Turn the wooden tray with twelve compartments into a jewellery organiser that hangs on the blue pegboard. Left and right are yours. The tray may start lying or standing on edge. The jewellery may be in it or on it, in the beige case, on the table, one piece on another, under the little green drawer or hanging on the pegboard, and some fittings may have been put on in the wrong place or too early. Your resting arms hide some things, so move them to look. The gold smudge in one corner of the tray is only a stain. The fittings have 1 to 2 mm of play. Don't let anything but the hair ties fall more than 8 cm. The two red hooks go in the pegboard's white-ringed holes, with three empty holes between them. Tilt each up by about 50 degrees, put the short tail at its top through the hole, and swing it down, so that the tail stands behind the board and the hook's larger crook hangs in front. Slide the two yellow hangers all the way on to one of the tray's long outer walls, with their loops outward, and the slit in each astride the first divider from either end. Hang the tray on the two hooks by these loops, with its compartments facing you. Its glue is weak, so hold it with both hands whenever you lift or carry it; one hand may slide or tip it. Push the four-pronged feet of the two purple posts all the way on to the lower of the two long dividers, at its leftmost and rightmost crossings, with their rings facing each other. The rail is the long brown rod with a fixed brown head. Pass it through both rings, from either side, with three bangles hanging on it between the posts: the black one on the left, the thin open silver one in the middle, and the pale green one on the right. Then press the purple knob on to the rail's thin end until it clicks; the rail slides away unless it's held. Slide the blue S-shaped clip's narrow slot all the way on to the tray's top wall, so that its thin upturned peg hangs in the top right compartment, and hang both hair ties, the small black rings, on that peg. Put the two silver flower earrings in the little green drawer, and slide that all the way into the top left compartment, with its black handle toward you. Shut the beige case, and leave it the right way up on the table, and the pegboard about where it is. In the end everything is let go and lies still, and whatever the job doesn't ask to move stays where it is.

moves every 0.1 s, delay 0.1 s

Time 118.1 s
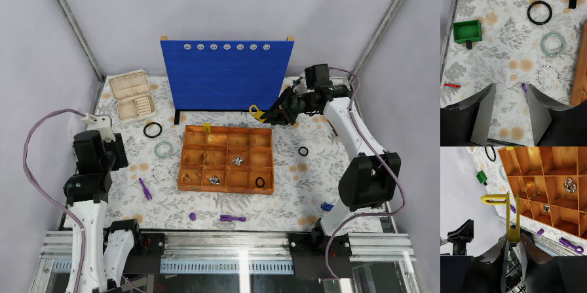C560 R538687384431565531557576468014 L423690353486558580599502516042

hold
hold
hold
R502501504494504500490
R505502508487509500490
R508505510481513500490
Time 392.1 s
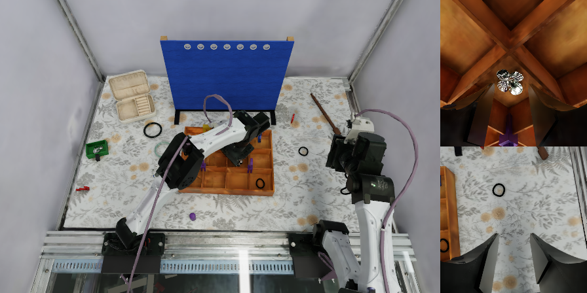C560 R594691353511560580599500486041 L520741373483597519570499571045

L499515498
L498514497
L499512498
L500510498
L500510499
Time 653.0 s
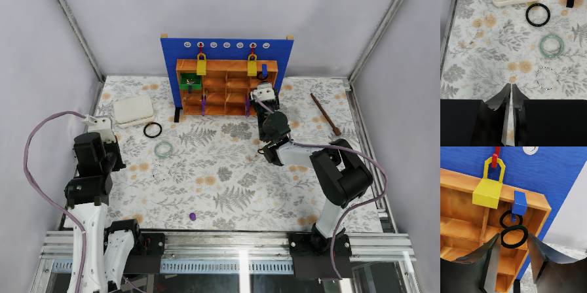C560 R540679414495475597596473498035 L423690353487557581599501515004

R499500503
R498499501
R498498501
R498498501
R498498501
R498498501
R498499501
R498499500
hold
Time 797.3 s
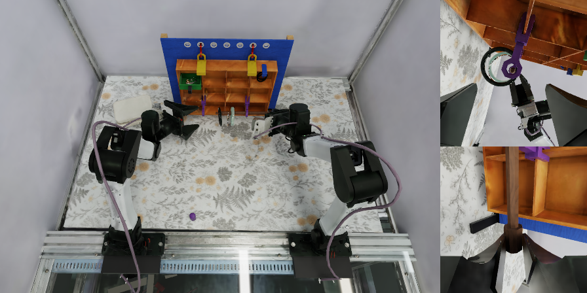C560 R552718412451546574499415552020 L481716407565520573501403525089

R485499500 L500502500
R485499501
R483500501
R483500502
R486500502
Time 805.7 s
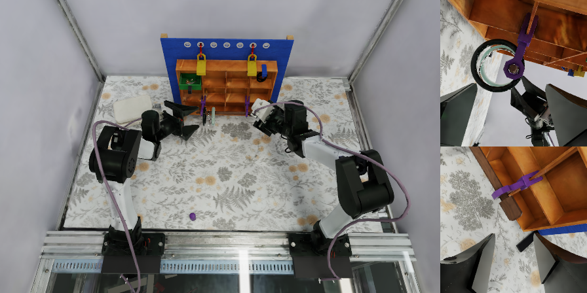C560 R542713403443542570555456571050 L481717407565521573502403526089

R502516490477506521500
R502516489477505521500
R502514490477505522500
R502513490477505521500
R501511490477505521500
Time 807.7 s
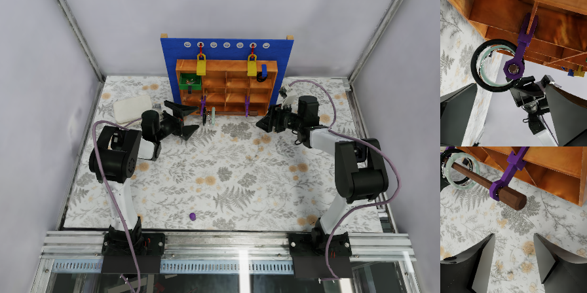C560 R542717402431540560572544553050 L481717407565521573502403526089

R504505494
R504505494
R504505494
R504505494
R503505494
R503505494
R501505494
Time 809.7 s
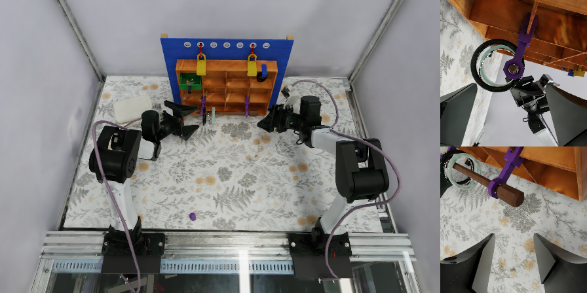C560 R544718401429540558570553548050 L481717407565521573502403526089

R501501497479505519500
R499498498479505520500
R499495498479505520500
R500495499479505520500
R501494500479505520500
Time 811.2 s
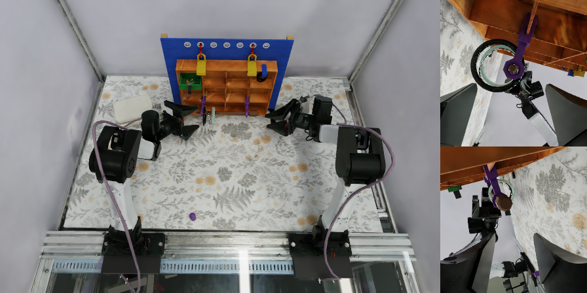C560 R548716403419531550520594474050 L481717407565521573502403526089

R500494507479503519500
R497495507483502515500
R495496506488501512500
R493496506492501509500
R491497506494500507500
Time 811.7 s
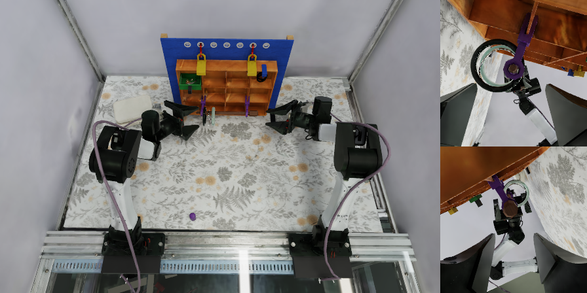C560 R548715406416527548503589454050 L481717407565521573502403526089

R493498504495500505500
R493498502497499503500
R493498499
R493499498
R493499498
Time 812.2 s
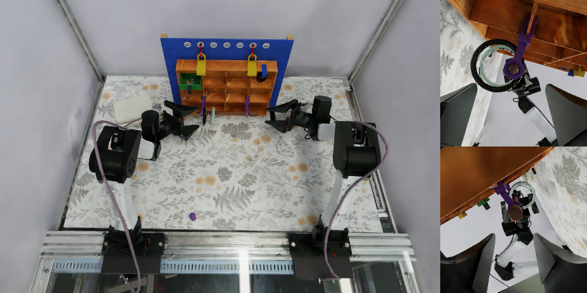C560 R548715408416526548498587450050 L481717407565521573502403526089

R493500498
R494500498
R493500498
R493500498
R494500498
R494500498
R493500498
R493500498
R493500498
R494500498
R494500498
R494500498
R495500498
R496500499
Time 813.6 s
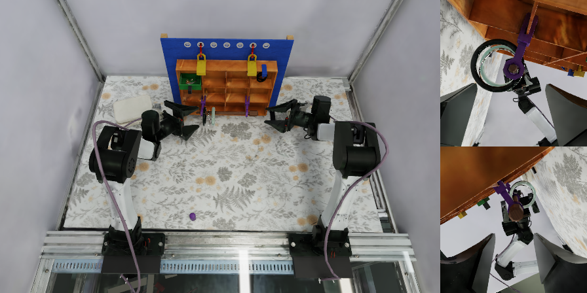C560 R547715408416526548498587451050 L481717407565521573502403526089

R496500498
R496500498
R496501498
R496501498
R496501498
R496501498
R496501498
R496501498
R498500499
R497501501
R495501503
R493502504
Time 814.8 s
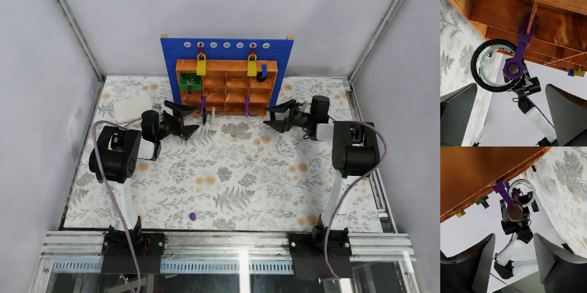C560 R546715408415525547499587451050 L481717407565521573502403526089

R492502505
R492502506
R496501506
R499501505
R501500505
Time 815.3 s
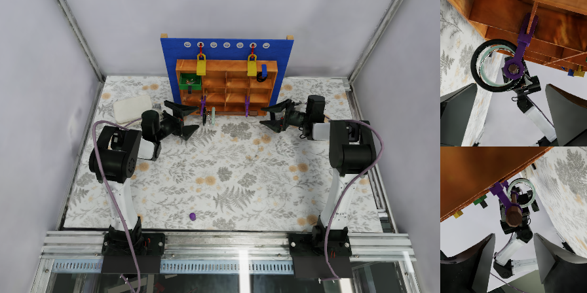C560 R543716408414525545499587450050 L481717407565521573502403526089

R502501505
R502501505
R502501505
R502501504
R502501504
R502502504
R502502504
R502502504
R502502504
R502502504
R502502504
R502501503
R501501502
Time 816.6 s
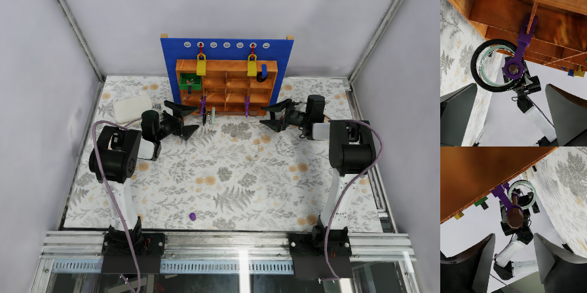C560 R543716409415525546499587451050 L481717407565521573502403526089

hold
hold
R496502504
R492503506
R490503507
R489502506
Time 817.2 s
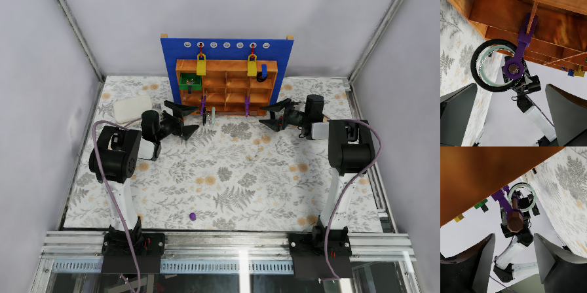C560 R541717410415525546499587450050 L481717407565521573502403526089

R491501506
R493500507
R495501506
R494501505
R494501505
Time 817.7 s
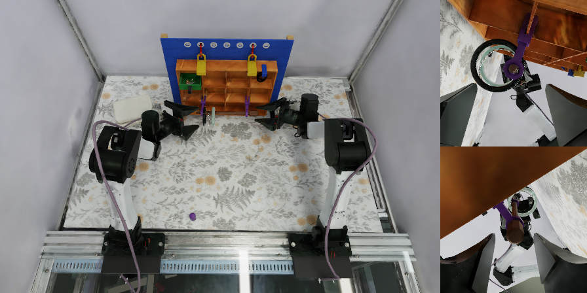C560 R538718412415526546499587450050 L481717407565521573502403526089

R495501504
R497500503
R499499502
R500499502
R500499502
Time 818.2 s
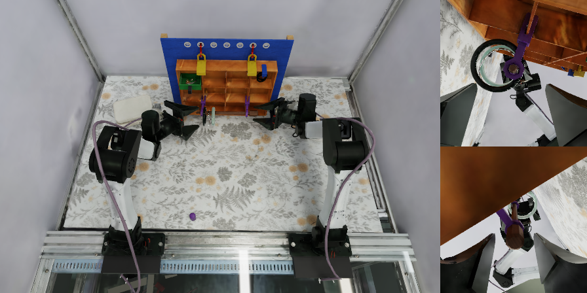C560 R537718413415526546499587450050 L481717407565521573502403526089

hold
R500499501501500500460
R500499501501500500460
R500500501501500500471
R500499501501500500490
R500499501501500500490
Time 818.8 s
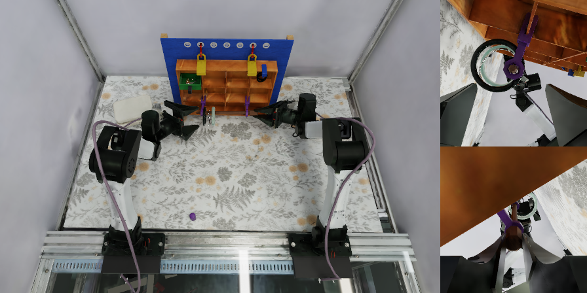C560 R537718413415525546499587451021 L481717407565521573502403526089

R500499501501500500490
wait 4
L513503494496501501468
L527505488492502503468
L538507483489503505477
L533507485490502505500
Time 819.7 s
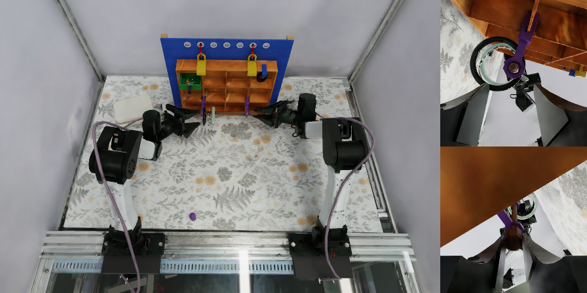C560 R537718413415525547499587451021 L486716405566524571503404529058

L531511483488501507500
L527515483487500508500
L532516479486500510500
L527513483489501508500
L525513480489501509500
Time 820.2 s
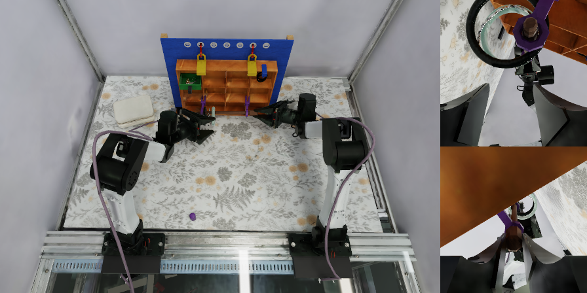C560 R537718413415525547499587451021 L500718397568536564512409539057

L522515478489500511500
L527517471488501513500
L523513476491502511500
L519513474491502512500
L514515472491501513500
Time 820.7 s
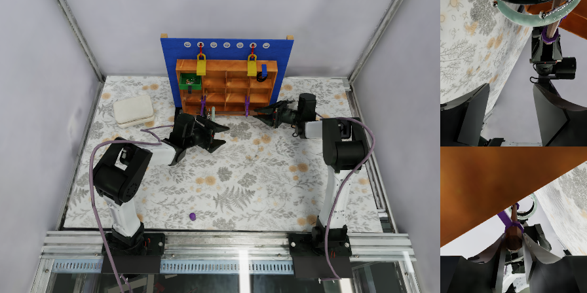C560 R537718413415525547499587451021 L509720388568547557521414546057

L518517464490502516500
L516513469492503513500
L512513468492503514500
L507515467492502516500
L508517459492503518500
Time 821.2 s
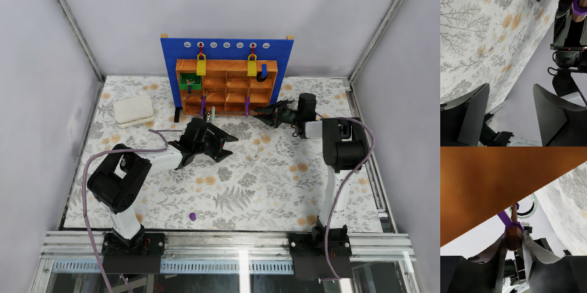C560 R537718413415525547499587451021 L515722377563560550534421552057

L507513465494503515500
L502513464495503516500
L496514464495502518500
L497515456495504520500
L498512464496504516500
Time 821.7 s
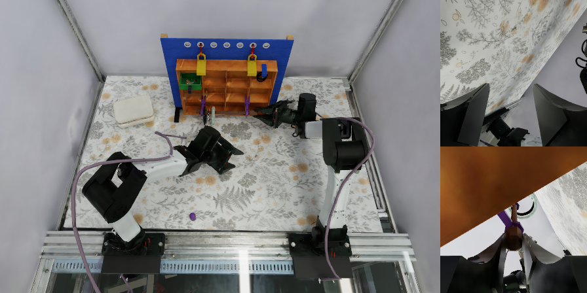C560 R537718413415525547499587451021 L520723361557571542549430553057

L492512465497504517500
L486513464497503519500
L486513457498505522500
L484511451499507523500
L478510453500507524500
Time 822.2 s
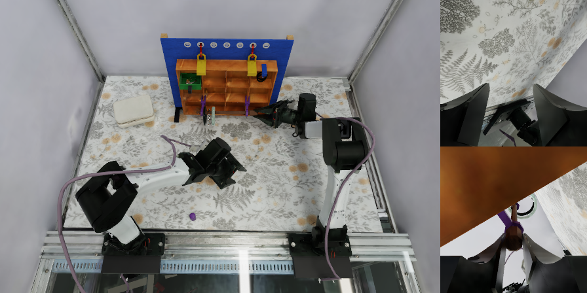C560 R537718413415525547499587451021 L520724346549579536563439549057

L473512459500506523500
L468512461501506525500
L464511461502507525500
L465510465503506524500
L461508466504507525500
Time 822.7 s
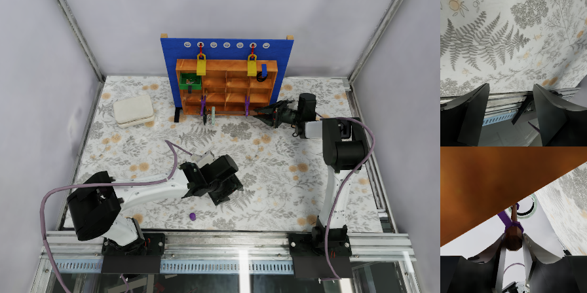C560 R537718413415525547499587451021 L514724331537587533578452540057

L456507468505508526500
L459508474505507524500
L454506475507508525500
L450505476508509526500
L455505481508508523500
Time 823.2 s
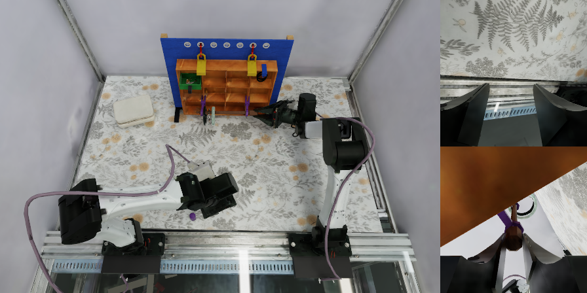C560 R537718413415525547499587451021 L505723319525591534590465528057

L449505484509510525500
L445506487511510526500
L450508490509509524500
L449511494510509524500
L448515499510508524500
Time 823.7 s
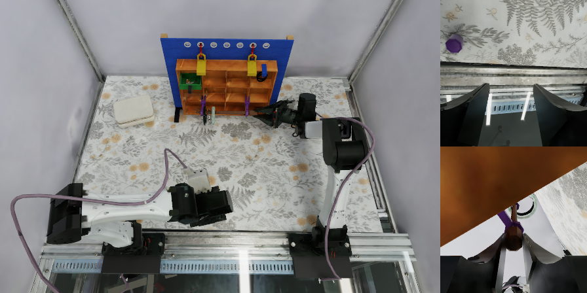C560 R537718413415525547499587451021 L496720312518590539596475514057

L448517499510508525500
L454515500509507522500
L460515504508505519500
L464517506507504517500
L467518507507503516500
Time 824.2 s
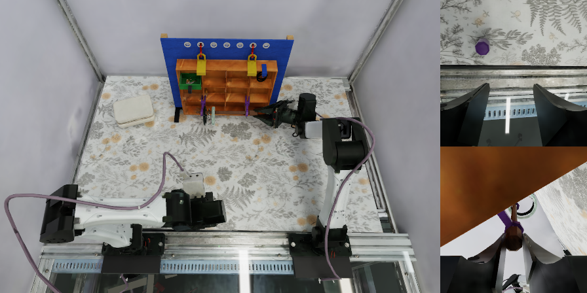C560 R537718413415525547499587451021 L488723311511589544599486505057

L470517507506503515500
L472516507506503514500
L474515506506503513500
L476515507506502512500
L479512507506502511500
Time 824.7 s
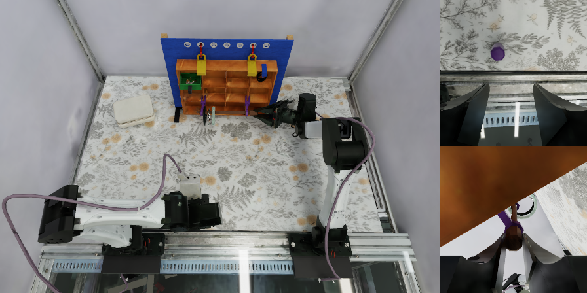C560 R537718413415525547499587451021 L484727312507589545600491502057

L481510506505502511500
L482508505505501510500
L482508505505501510500
L482508505505501510500
L482508505504501510500
L481508504504501510500
L481508504504501510500
